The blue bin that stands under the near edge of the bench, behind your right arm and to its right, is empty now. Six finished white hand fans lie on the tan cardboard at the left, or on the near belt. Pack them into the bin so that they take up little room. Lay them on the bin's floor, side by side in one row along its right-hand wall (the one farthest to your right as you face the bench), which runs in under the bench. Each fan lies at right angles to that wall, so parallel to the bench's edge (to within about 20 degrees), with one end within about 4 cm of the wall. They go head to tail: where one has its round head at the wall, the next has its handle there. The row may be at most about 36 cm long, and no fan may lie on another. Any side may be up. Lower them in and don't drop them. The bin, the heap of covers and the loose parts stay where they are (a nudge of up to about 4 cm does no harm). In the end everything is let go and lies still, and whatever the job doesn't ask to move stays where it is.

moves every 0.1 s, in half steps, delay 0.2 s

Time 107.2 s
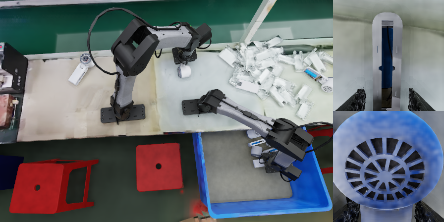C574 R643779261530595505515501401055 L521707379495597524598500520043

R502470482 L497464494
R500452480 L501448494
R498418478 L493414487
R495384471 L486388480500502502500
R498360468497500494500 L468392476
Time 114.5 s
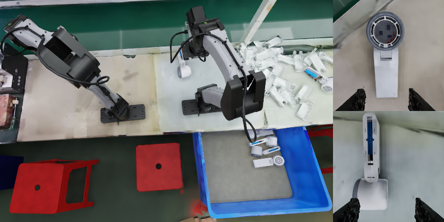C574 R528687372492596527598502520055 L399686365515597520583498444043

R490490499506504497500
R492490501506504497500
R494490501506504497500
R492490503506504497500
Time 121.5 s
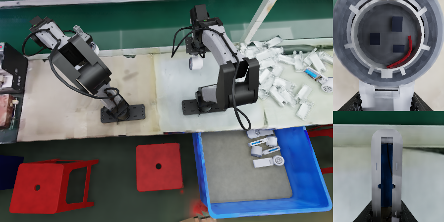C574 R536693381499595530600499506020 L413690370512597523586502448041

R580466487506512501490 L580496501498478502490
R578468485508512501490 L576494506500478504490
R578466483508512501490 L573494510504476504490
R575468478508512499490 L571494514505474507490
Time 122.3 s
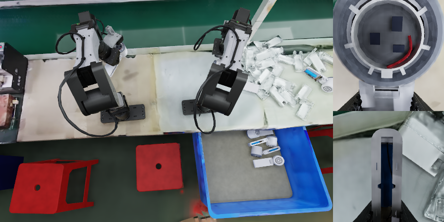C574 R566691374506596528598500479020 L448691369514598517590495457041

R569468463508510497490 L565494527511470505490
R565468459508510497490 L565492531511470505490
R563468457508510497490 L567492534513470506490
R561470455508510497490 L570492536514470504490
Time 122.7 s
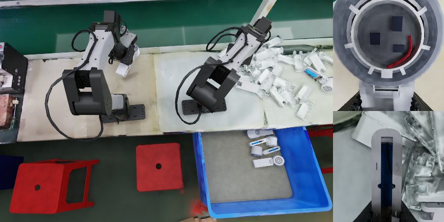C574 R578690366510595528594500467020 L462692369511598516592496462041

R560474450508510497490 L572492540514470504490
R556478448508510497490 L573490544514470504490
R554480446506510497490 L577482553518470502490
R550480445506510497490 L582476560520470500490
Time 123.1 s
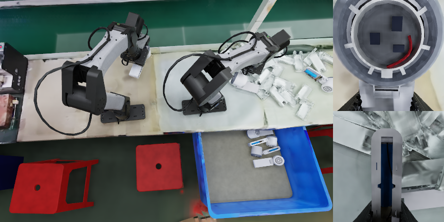C574 R589690356514595528589500455020 L475694367508599514595497468041

R549480443506510497490 L584476560522472500490
R549482439506510497490 L586478556520472500490
R545484437507512495490 L589478554520474498490
R544484434507512495490 L590478554520474498490
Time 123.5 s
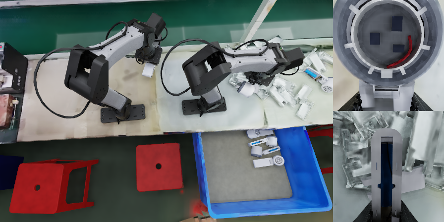C574 R597691344517595527584501445020 L489695369505599515597499475041

R544484434507512493490 L591480552520474498490
R544486432507512493490 L591486552518476498490
R544486430507512491490 L589490548518476498490
R544486430505512489490 L587494548516476498490
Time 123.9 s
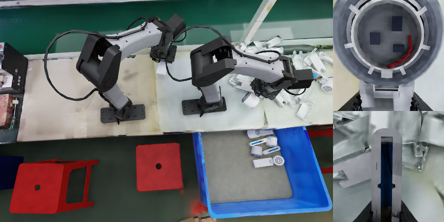C574 R601693331518595526576503435020 L503695372503599516598500482041

R544486428506512487490 L575512545516480498490
R544486427506512487490 L564528541516482498490
R545488423504512486490 L554542540516484498490
R545488421504512486490 L544534541518486498490
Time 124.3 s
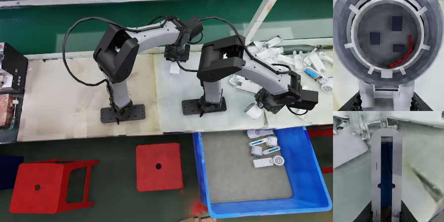C574 R605695318521595525568504427020 L515699373501599517599501488041

R545488421504514486490 L535522544519490494490
R545488419503514488490 L527512545519492494490
R546488417501514488490 L519510542519494494490
R544490416501516488490 L512516536516496498490
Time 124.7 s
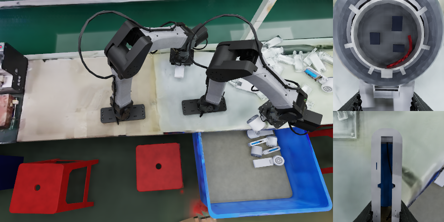C574 R609698305525594523560504420020 L519706374501599517600501492041

R542490416501516488490 L508520533516496500490
R542492414501516488490 L503516528514496502490
R544492412501518488490 L501512526512496503490
R542494412501518488490 L501506526512496503490
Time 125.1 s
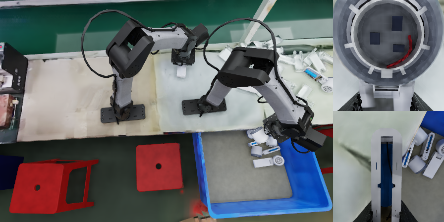C574 R613700291528594520551503414020 L521708375502598519600499493041

R544498414501518488490 L499504526512498503490
R544502414501518488490 L501502526514498502490
R546504415501518488490 L501500526514498502490
R548510417501518488490 L500500522512498501490
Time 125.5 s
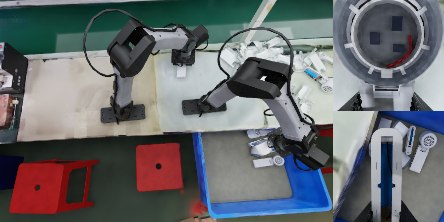C574 R617703278531593517542503409020 L521709376502598519600500493041

R550516417501518488490 L498502514508498503490
R551520419501520490490 L497502508
R553528423503520490490
R554532428503520488490
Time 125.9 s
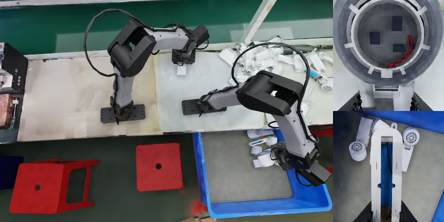C574 R622709266533593515536502407020 L521709378501597524600501494041

R554536430501520488490
R555542438501518488490
R559546442501516488490
R561548444501516488490
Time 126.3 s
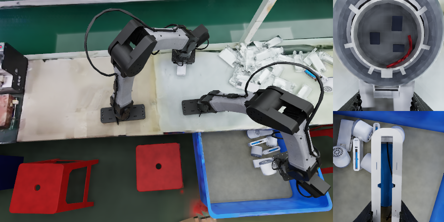C574 R627718257535593513529502404020 L521709378500597525600501494041

R560552450501514488490
R559554454502514486490
R561556459502512486490
R563558461502510486490
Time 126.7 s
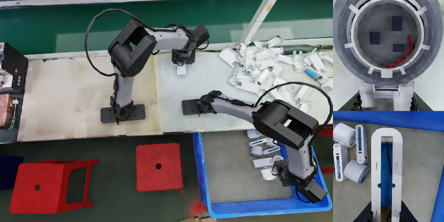C574 R633730251537592511524502403020 L521709378500597525600501495041

R563558463501510488490
R562558465501510488490
R561560473501508488490
R561564481501506488490
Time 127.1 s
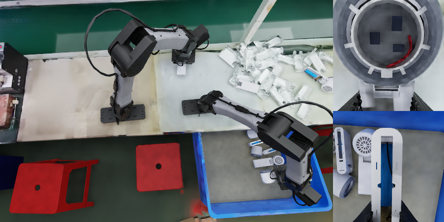C574 R638743246539592509519502402020 L521709378500597525600501495041

R560564487501504490490
R549542491501504490490
R541534493501504490490
R533526494501504490490
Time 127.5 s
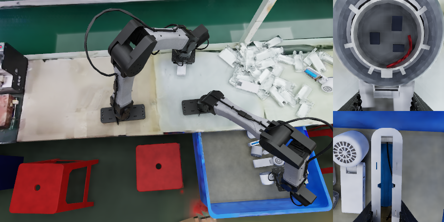C574 R643756244540591509518502402020 L521709378500597525600501495041

R533528492499504490490
R531530495501502492490
R528524497501502492490
R531516495501502492490
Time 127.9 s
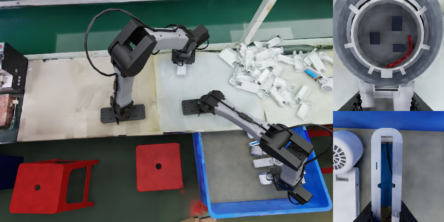C574 R644762244540591508517501401020 L521709378500597525600501495041

R529510495501502492490
R529508495501502492490
R527506497501502492490
R524508499503502494490
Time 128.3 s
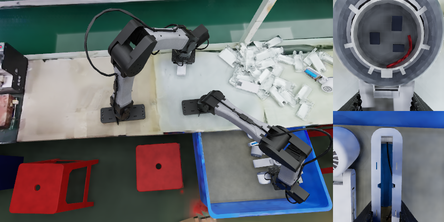C574 R644765243541591508517501401020 L521709378500597525600501495041

R524510499503502494490
R524506499503502494490
R522502498503502494490
R524496499503502494490
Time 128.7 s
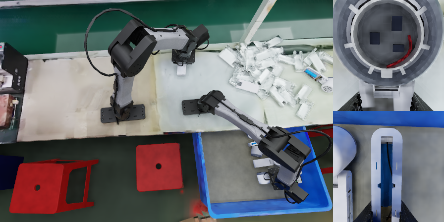C574 R645768243541591508517501401020 L521709378500597525600501495041

R524494499503502492490
R524494499503502494490
R522496500503502494490
R520496502503500494490
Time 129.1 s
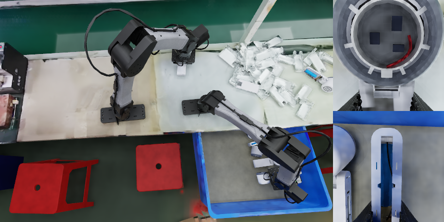C574 R645768243541591508517501401020 L521709378500597525600501495041

R512496503
R506498503
hold
hold
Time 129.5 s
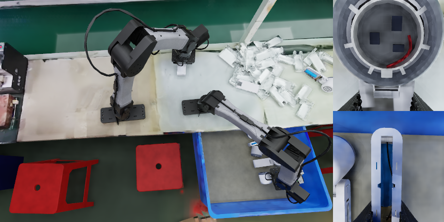C574 R648767243543590508517501401020 L521709378501597525600501494041

hold
hold
R500520504499500510490
R501536506496500516490
R499546512498502522490
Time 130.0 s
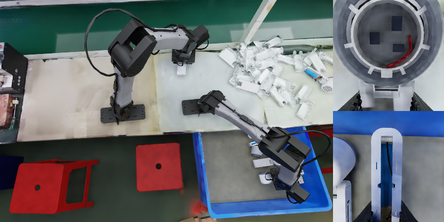C574 R648767243544589508517501401020 L521709378501597525600501494041

R488548517497502528490
R481534512497504526490
R475526507495504524490
R473520505496504520490
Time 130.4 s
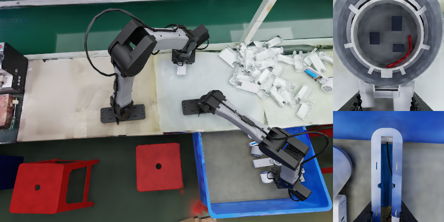C574 R652773245539591508518501402020 L521709378501597525600501494041

R477520505496504518490
R479522508496504518490
R479520508496504518490
R479516510496502516490
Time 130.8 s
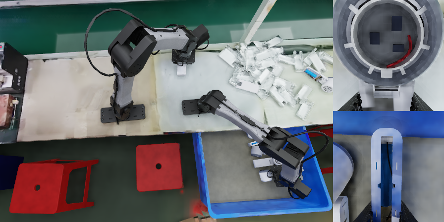C574 R651775246536593508517501402020 L521709378501597525600501494041

R479512510496502514490
R479510506496502514490
R475510503496504514490
R475510503496504514490
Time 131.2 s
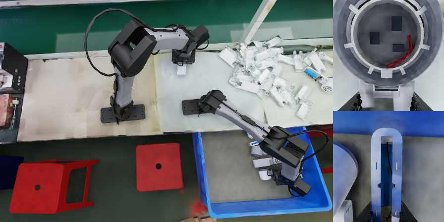C574 R651776248535593508517502402020 L521709378501597525600501494041

R476510501497502512490
R473510503497502512490
R473510503497502512490
R475510505499502512490
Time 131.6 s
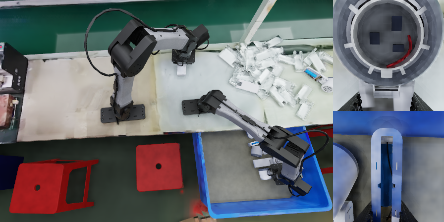C574 R651776248534594507517501401020 L521709378501597525600501494041

R484504502499500508490
R494498499
R496498502
R500496500
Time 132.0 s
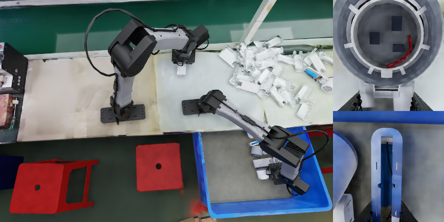C574 R648778248530595506516501401020 L521709378501597525600501494041

R500496500
R502496500
R502496500
R502496500
R502496500
R502496500
R502496500
R502496500
R502496500
hold
R502496500
R502496500
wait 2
R502496500500500500516 L500500500500500500525
R502496500500500500516 L500500500500500500525
R502496500500500500515 L500500500500500500523
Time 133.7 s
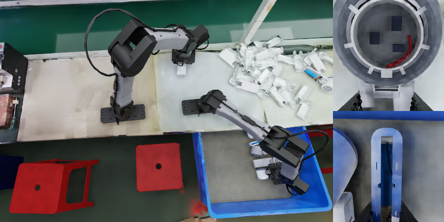C574 R648778248529595506516501401021 L521709378501597525600501494042

R507496495
R509494493
R509494491
R509494493
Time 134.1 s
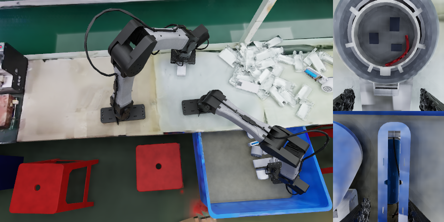C574 R647778249528596507516503401035 L521709378501597525600501494064

R510490485 L500490498
R508484479 L500482498
R507466477 L500464496
R503450474 L503446494
R497420475 L499412492
R489394475 L495388489502498496500
R472370479 L457378487502490498500
R458360481 L419382485500482500500
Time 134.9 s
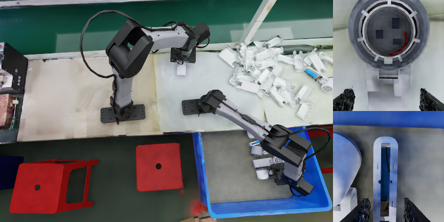C574 R649769247530595506517500401035 L521700378501597525600500495064

R448378496 L407420486498480504500
R447402508504498504500 L410452492495480506500
R445422520506496505500 L422482493495482506500
R453452521508496505500 L439500489493488507500
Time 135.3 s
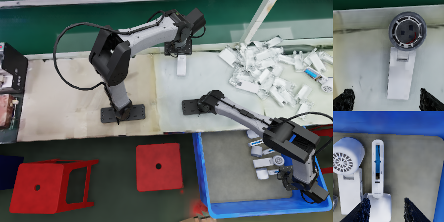C574 R646748244532595503516498401035 L513685377503596528600497501064

R451452521508496505500 L441502491495488508500
R451442521506496503500 L442496496498488504500
R447430526508496503500 L434494497498486504500
R460436520506498501500 L442494496500488504500
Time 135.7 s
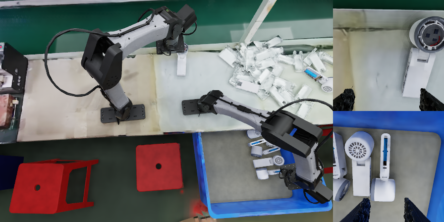C574 R640737247530595504519499402035 L504684377499596527600499508064

R461436522506496501500 L444494496498490504500
R454442531508496503500 L442498494498490504500
R445438540510494503500 L434498495498488504500
R454448533508496503500 L444498494498492504500
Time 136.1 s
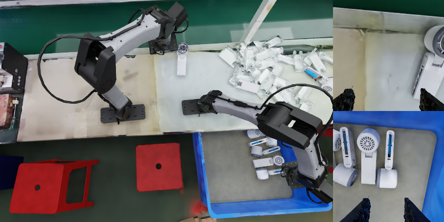C574 R636725249530595504521497402035 L496683377498596527599498516064

R455448539508494501500 L446496494498494504500
R454450549508492501500 L446496494498494504500
R447450560510490503500 L436498493497492506500
R458456552508490501500 L449498492498494504500
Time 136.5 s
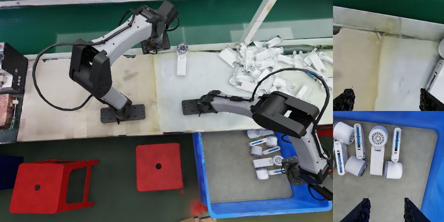C574 R631715254530595505524497403035 L488682378496596528597498522064

R463460558508488501500 L437496491498492504500
R462468568508486503500 L422496493498488504500
R459468582510484503500 L406494493496484504500
R463468593508482503500 L404494491496484504500
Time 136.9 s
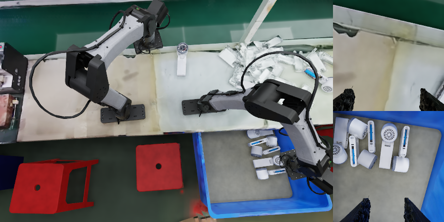C574 R625707260530595506528497404035 L479681378494596528596498529064

R465470597508482501500 L407496488496486504500
R465476597508482503500 L409496486496488504500
R465484597510482503500 L411496482496488504500
R467488597510482503500 L412494480496488502500
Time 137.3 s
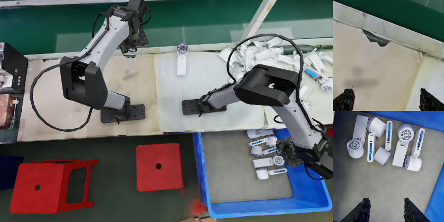C574 R620700273529595508537497407035 L463679378489595528591498542064

R467492599510482503500 L414496476494488501500
R469492599508482503500 L417496473494488501500
R469492599508482503500 L419496467494488499500
R469494597508484505500 L422494463496488500500
